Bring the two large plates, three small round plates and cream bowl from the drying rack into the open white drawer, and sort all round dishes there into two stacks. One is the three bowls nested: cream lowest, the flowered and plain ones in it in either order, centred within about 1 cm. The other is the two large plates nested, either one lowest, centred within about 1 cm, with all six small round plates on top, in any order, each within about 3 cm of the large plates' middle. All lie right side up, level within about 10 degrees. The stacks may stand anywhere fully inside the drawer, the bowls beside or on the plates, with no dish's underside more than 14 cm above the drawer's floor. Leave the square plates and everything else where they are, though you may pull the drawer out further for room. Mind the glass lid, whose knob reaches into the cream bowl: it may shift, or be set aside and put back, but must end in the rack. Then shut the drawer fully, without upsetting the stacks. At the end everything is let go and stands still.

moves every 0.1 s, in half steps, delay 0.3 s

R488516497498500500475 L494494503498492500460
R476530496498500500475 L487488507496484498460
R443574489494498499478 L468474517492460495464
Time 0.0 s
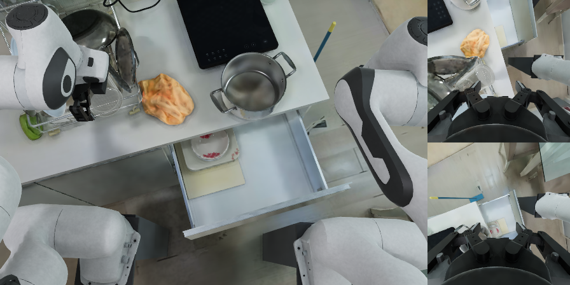C573 R586706335499600501494501400085e582622216 L422709340500600496497496400085e417621225

R411612482492496501487 L454462524487440493474
R384648477488496501500 L441452533483424490484
R374666474488498499500 L436448540481414490494
R372670472486498499500 L436448544479410488500
R372672472486498499500 L435450546477410486500
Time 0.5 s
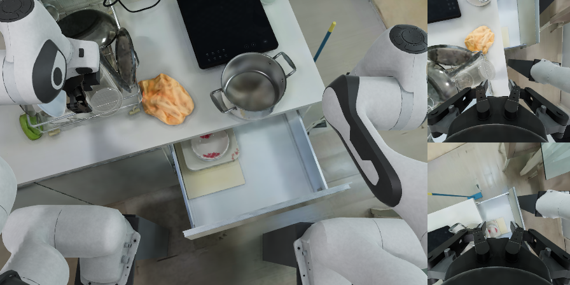C573 R577717333499600498497498400060e582620220 L416704342503600494521494402045e418620228

R374668472486498501500 L433456546479410484500
R374668474486498501500 L429460546482412482500
R374664468486498501500 L424468543486412479500
R373660462486498501500 L420472539488412475500
R372652452486496499500 L412484536495414469500
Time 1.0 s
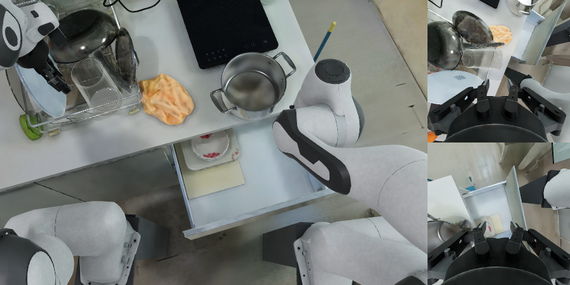C573 R554745327500600492500492400060e580615240 L403694349515598492568483429045e420616238

R369642445488496499500 L406492533499416468500
R371628436492492497500 L399504531505418464500
R374618426496490498500 L391516532512418463500
R380600406500488496500 L391522532515422465500
R384586391503488494500 L395528530517426467500
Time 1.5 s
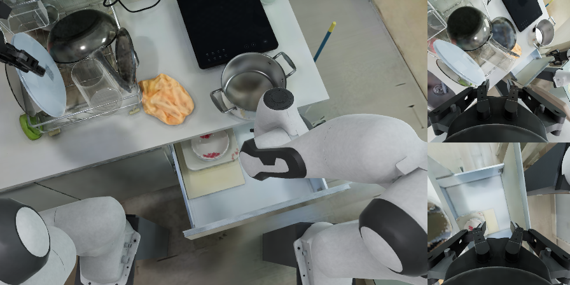C573 R533770318503599487505487401060e571616267 L386690355534594504591469473045e418615246

R392560369509484491500 L413528524515438471500
R401538354513482489500 L432528520514448475500
R407518341519480490500 L454524516510462483500
R411506333523478490500 L471518513505472486500
R425520356521482490500 L487514509503484492500
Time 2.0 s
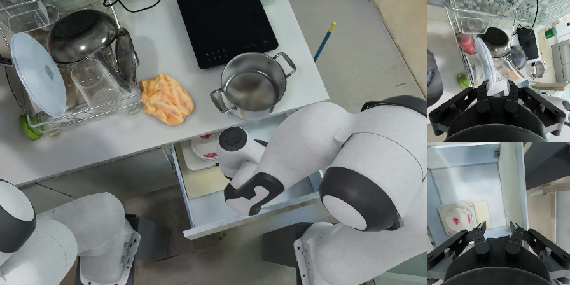C573 R513783297509599491515489402060e558622278 L366693359544584531587452508045e416614249

R441536380517486490500 L495510508501490494500
R464568432511492491500 L497510506500492496500
R481596472507496493500 L498510504500494496500
R494606499503500494500 L498510504500494496500
R499606506 L500510504
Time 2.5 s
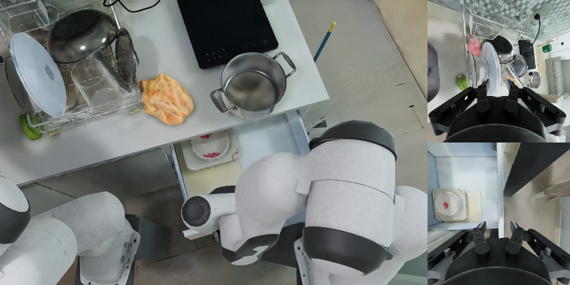C573 R499785268514599504528500404060e545625268 L362694360544581538584448515045e414614250

R498588504 L500510502
R496566500 L500508502
R492542497
R492524495
R492514495
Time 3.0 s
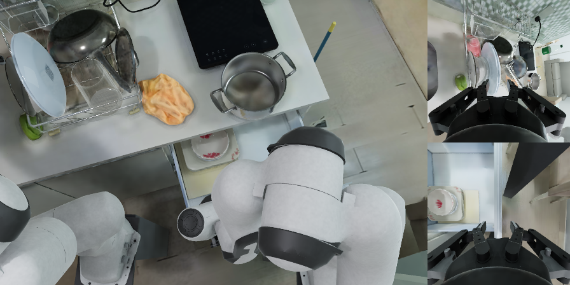C573 R499800269517598505528500404060e532634269 L362695360544581539583446517045e414614251

R494510497
R496510498
R498510498
R500510498
R500510496
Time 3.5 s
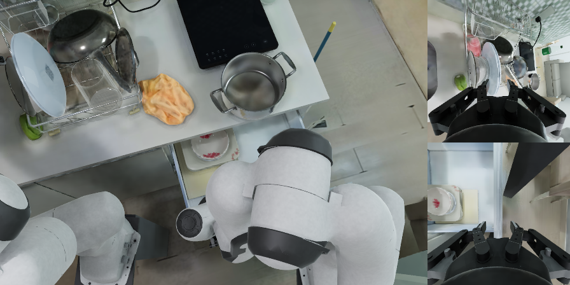C573 R498801268517598505529500404060e529637269 L362696361544581539583446517045e414614251

R500506498
hold
hold
hold
hold
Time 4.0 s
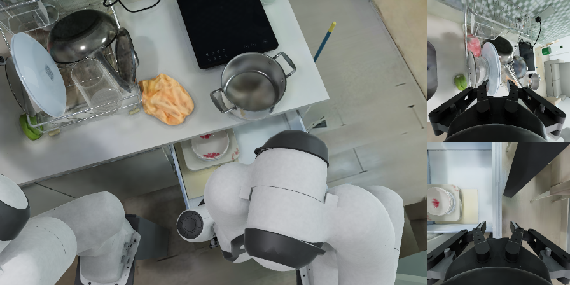C573 R498803268516599505528500404060e528637269 L362696361544581539583446517045e414614251

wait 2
R500498500500500500460 L509512507
R500498500500500500460 L517526512500502502500
R500498500500500500460 L534550523
R500498500500500500460 L547574533
R500498500500500500461 L547580535
